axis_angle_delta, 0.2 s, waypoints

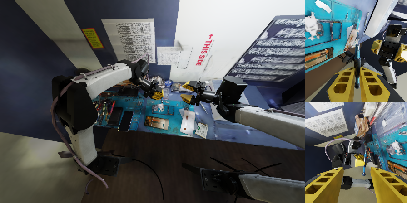R 374 -111 191, 37 91 -17, -31 -5 -95, 52. L 354 6 162, -26 -82 -50, 30 -56 77, 6. Camera 76 5 554, 52 10 -85, 10 -99 -5

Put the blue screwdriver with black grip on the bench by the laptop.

right position: 0.1 0.8 -0.4; rotation: 0.32 0.89 0.31 1.4; gripper: 5.2
left position: 0.3 -2.3 2.3; rotation: -0.78 -0.42 -0.47 6.2; gripper: 0.0
